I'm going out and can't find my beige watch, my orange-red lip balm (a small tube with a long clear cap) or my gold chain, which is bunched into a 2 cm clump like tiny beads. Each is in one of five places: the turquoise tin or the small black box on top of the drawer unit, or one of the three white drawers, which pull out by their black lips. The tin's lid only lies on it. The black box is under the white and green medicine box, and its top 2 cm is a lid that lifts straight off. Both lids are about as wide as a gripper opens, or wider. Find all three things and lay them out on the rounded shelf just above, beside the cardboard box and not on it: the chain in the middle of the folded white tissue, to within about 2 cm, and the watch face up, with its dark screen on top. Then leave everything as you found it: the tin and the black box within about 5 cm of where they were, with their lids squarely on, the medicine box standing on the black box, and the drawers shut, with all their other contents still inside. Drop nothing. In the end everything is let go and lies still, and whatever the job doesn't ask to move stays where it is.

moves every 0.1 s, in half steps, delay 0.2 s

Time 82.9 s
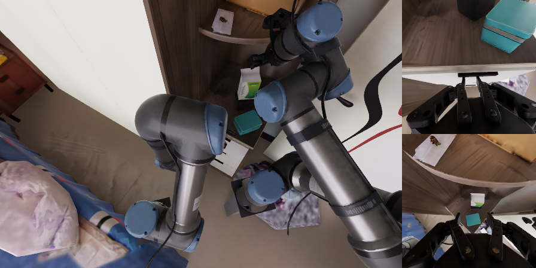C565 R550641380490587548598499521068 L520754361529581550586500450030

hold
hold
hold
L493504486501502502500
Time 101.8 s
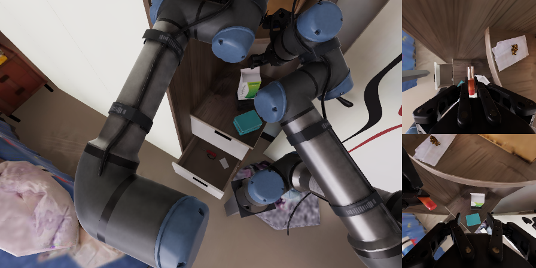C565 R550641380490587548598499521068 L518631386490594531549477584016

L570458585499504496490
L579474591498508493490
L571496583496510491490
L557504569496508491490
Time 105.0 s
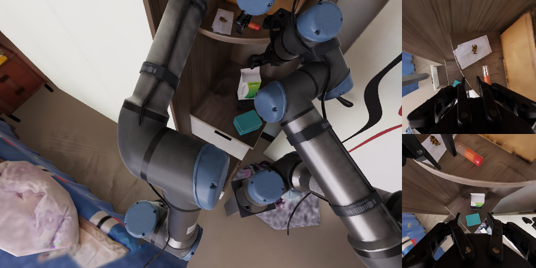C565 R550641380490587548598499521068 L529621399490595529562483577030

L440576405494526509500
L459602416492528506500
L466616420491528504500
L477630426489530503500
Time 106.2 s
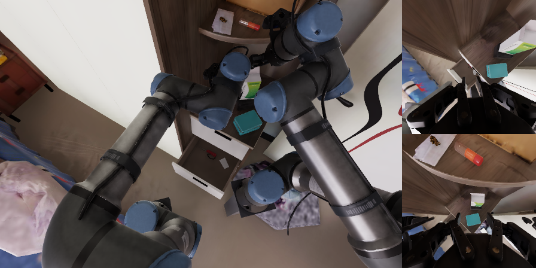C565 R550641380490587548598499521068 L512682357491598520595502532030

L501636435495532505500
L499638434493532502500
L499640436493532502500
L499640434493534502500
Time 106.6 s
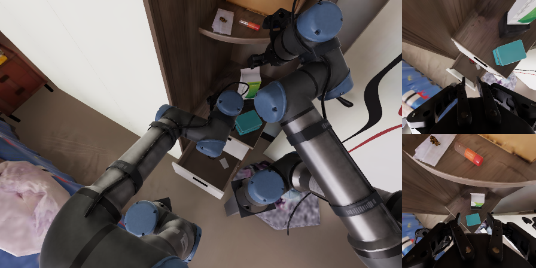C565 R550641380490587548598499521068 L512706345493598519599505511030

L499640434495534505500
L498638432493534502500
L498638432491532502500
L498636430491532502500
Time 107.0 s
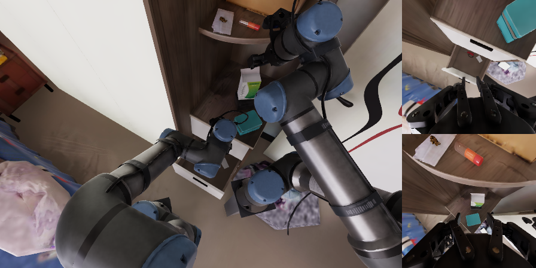C565 R550641380490587548598499521068 L512732333494599516599507490030

L498636430491534502500
L497636427489534502500
L495636427487534501500
L495636427487532501500
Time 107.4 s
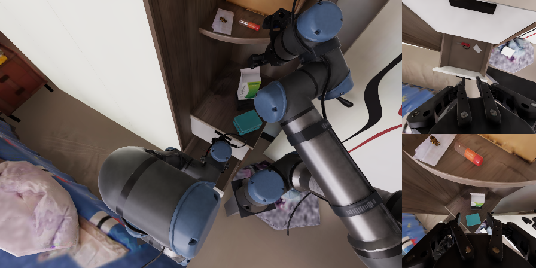C565 R550641380490587548598499521068 L512753322496599513596508472030

L495636427490534500500
L495634427490532498500
L495632427490532498500
L496616439490526498500
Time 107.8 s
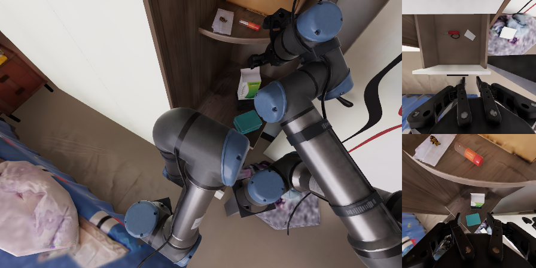C565 R550641380490587548598499521068 L511781308498600505586505450030

L499602454492522498500
L502578482497512497500
L505566497
L510536517
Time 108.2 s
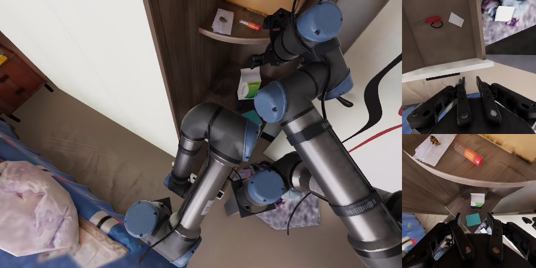C565 R550641380490587548598499521068 L510800298500600500578501437030

L515516524502500499500
L526500545510502492500
L538500563518506484500
L555500589528506476500
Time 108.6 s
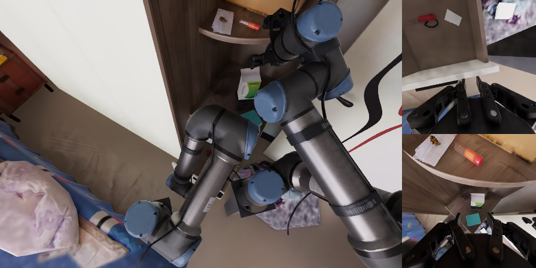C565 R550641380490587548598499521068 L512809300501600501576500435030

L559500598531504475500
L565500608531500473500
L563500608531498473500
L565500608531492473500
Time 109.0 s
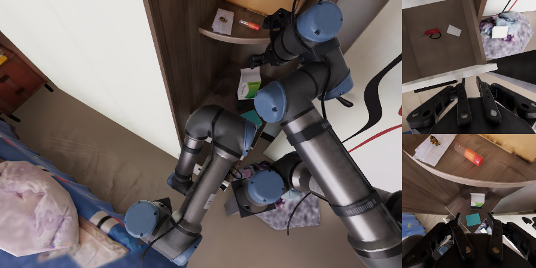C565 R550641380490587548598499521068 L520809313513598514574500433030

L563500606531488475500
L561498605533482475500
L558498600535480475500
L547498579527480480500
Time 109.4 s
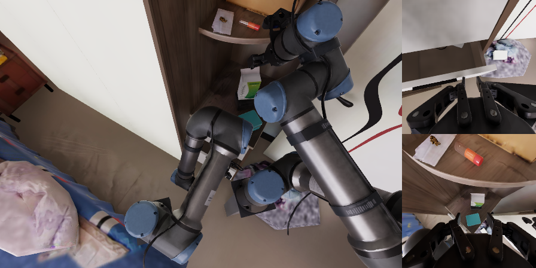C565 R550641380490587548598499521068 L533809335529589536578500437030

L535500562520484484500
L520500538510492492500
L516500528507496496500
L509498514
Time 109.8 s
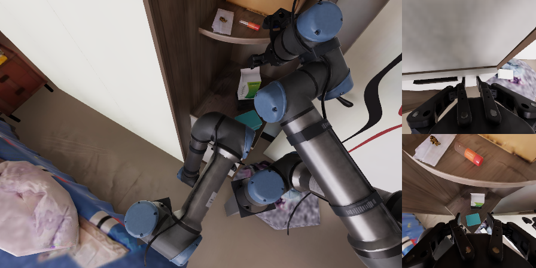C565 R550641380490587548598499521068 L541809347534579552584500445030

L507496512
L503498505
L503496505
L501496502
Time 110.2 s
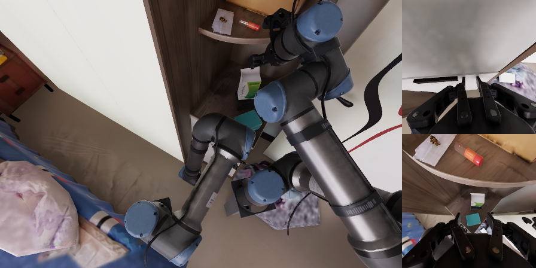C565 R550641380490587548598499521068 L543810351534577555585500447030

L500496502
L500496502
L500496502
L501496502
L500496502
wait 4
L491502487501502502500
L480506473
L462530470514510512500
L454552479525518516500
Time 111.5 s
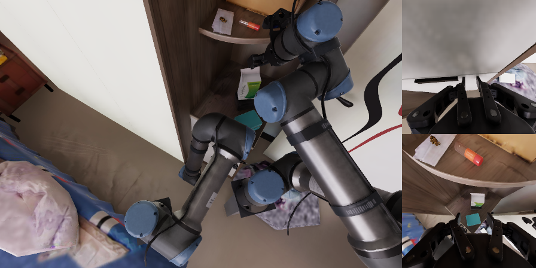C565 R550641380490587548598499521068 L542809350534576555584501446030

L447578498542528529500
L449588508552534533500
L450596519559534539500
L452596521560532539500
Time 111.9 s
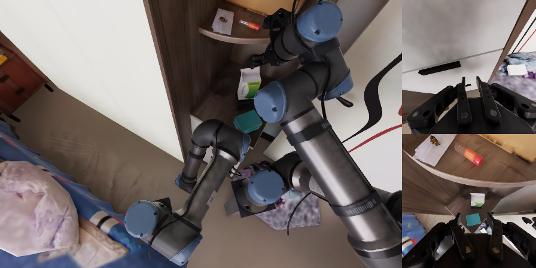C565 R550641380490587548598499521068 L535818348533569564576521438030

L455594524564526542500
L457590525565524545500
L461588526565516546500
L463586524565512546500
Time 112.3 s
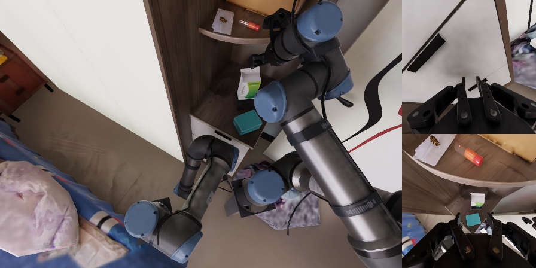C565 R550641380490587548598499521068 L526835352532548582553562442030

L466584521563504548500
L467582519562498550500
L472570516550492547500
L474564512543492543500
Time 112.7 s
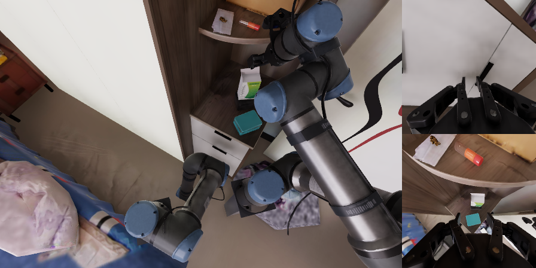C565 R550641380490587548598499521068 L520850357527520594527592472030

L482546506527492531500
L486534505519494523500
L494516501508496510500
L496508499
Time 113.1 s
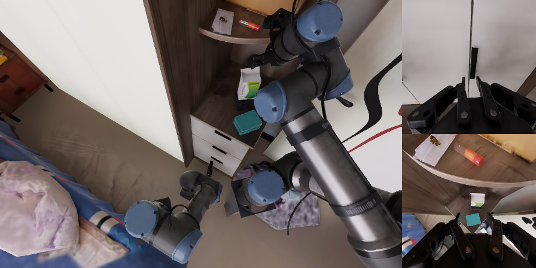C565 R550641380490587548598499521068 L516860360520501598503600498030

L499504498
L499504498
L499504498
L499504496
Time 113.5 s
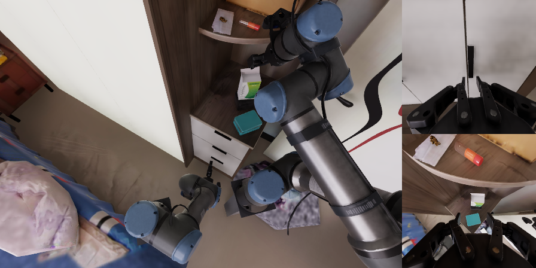C565 R550641380490587548598499521068 L516861360519499598500600501030

L499504496
L499502498
hold
hold
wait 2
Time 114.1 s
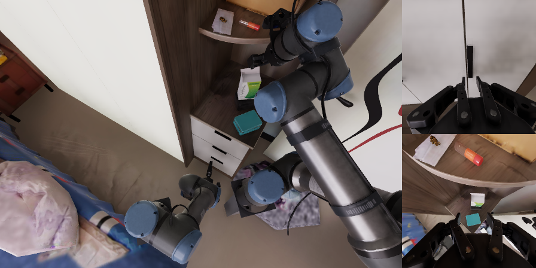C565 R550641380490587548598499521068 L515862360519500598500600500030

L509502513
L518502527
L521502532
L515502524
L511502515
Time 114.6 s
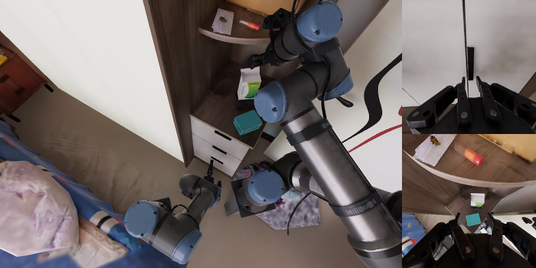C565 R550641380490587548598499521068 L517861363519499598500600501030

L507502512
L505502505500500500470
L502502500498500500470
L500504498498500501471
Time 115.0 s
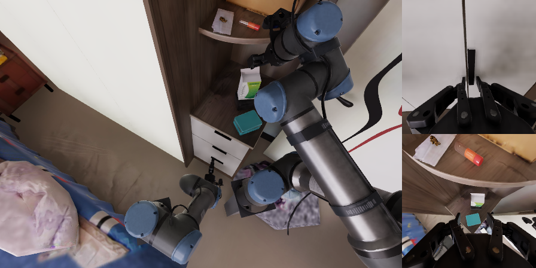C565 R550641380490587548598499521068 L519861367519499598500600501029

L500500498500502500485
L502500500502502500485
L502500500500502500485
hold
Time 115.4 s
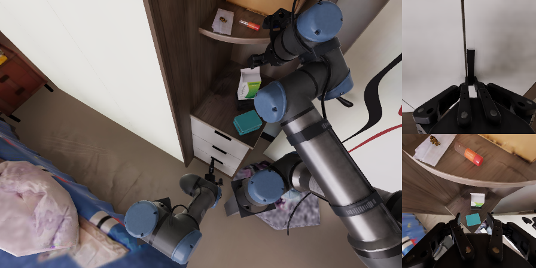C565 R550641380490587548598499521068 L519862367519500598500600500015

hold
hold
hold
L492500484
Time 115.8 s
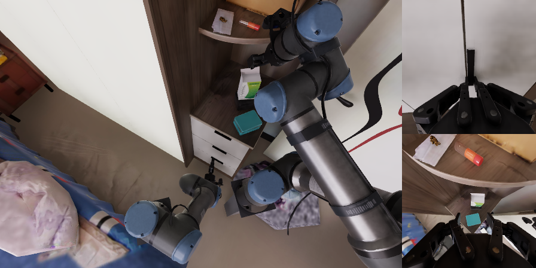C565 R550641380490587548598499521068 L519862367519500598500600500015

L483500469
L469500447
L464500438
L459500431
L458500428
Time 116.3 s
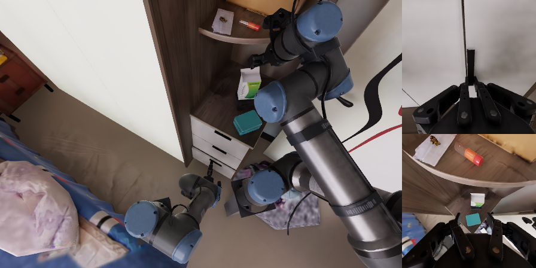C565 R550641380490587548598499521068 L516862361519500598500600500015

L464500438500500500515
L469500447500500500515
L484500472500500500515
L491502487500498500508
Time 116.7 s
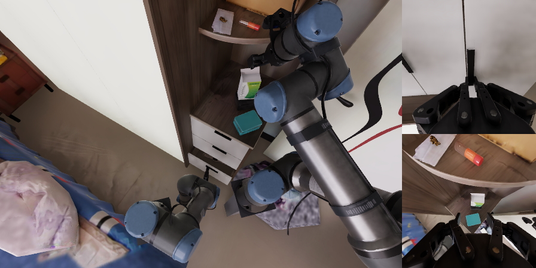C565 R550641380490587548598499521068 L509862349520500598500600500018

L497502497
hold
L499504498
hold
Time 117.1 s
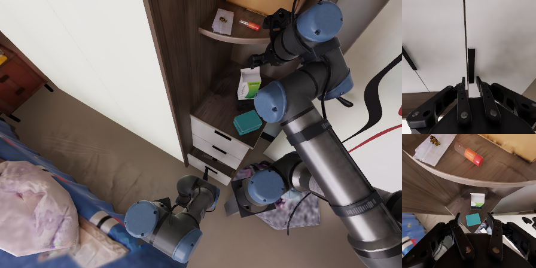C565 R550641380490587548598499521068 L508861347519500598500600500030

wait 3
L497498495499500498500
L497496489495500497500
L500484482484502488500
L507474481476502482500
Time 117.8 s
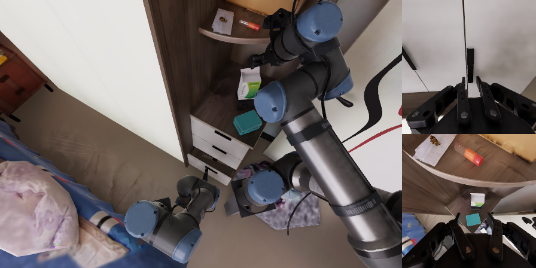C565 R550641380490587548598499521068 L507862346519501598501600499030

L512466482468502472500
L516466483466500471500
L521466491462500468500
L524466493460500468500
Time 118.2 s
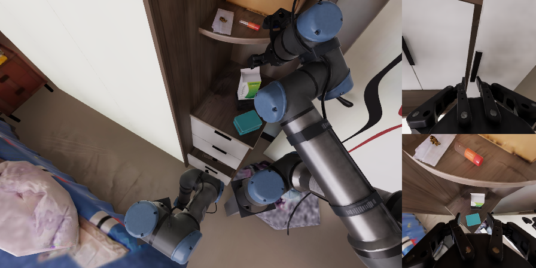C565 R550641380490587548598499521068 L508858342521514597513598483030

L528468503457500465500
L532472506455498465500
L538476513451496464500
L542480514451492464500
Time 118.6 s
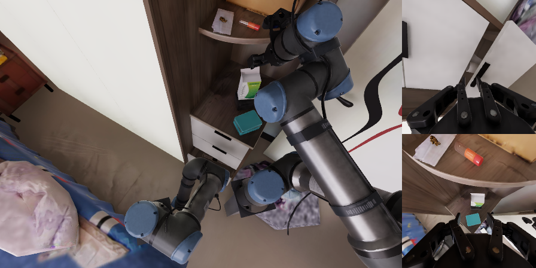C565 R550641380490587548598499521068 L513852341526534591532585459030

L546486521449490465500
L548492522449486465500
L553500527442484466500
L557506526441480465500
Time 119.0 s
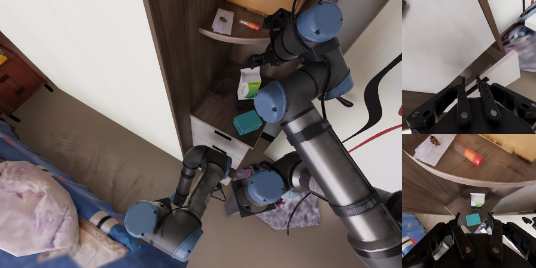C565 R550641380490587548598499521068 L520850343532554578551559438030

L557514526441480471500
L555520521444478474500
L545528517451480482500
L540534512456482485500
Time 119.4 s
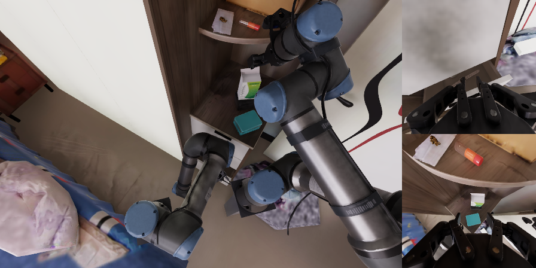C565 R550641380490587548598499521068 L530852347536573558568522430030

L521548505475490492500
L510556500489496495500
L492544490
L488524481
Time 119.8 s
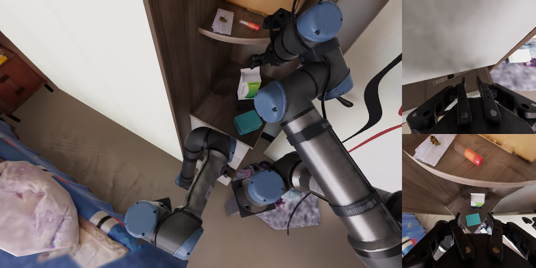C565 R550641380490587548598499521068 L536859349538582543575500434030

L477506466497500505500
L470502454492500508500
L457500432485500513500
L451500420482500514500
